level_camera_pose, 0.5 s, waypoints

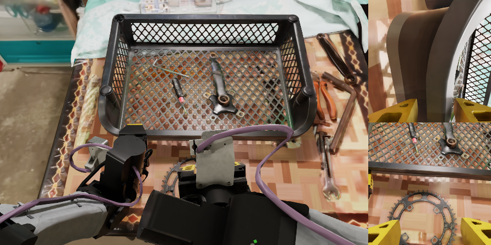R 22 490 174, -5 65 76, 100 -2 8, 48. L -139 637 316, 1 48 88, 1 -88 48, 28. Camera 705, -4 88 48, 100 4 0
R506622294495565576600498508048 L465659329501548588501412548028

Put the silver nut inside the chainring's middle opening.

R506622294496565576600497507048 L466659329503548588502412548006
